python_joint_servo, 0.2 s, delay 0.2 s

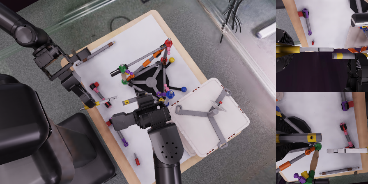R joints -60 -49 64 -118 19 -14 71, 386 -28 223, 12 46 -88, 20 86 48, 17. L joints -53 92 -85 -152 130 17 11, 210 54 223, 16 -84 -52, -12 -54 83, 15. Camera 270 -193 1102, 13 21 -97, 85 -53 0
right.servo_j([-1.047, -0.849, 1.113, -2.064, 0.333, -0.246, 1.240])
right.gripper.move(0.017)
left.servo_j([-0.927, 1.601, -1.492, -2.646, 2.262, 0.291, 0.194])
left.gripper.move(0.015)

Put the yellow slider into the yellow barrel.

right.gripper.move(0.000)
left.servo_j([-0.900, 1.546, -1.518, -2.640, 2.241, 0.241, 0.170])
left.gripper.move(0.000)
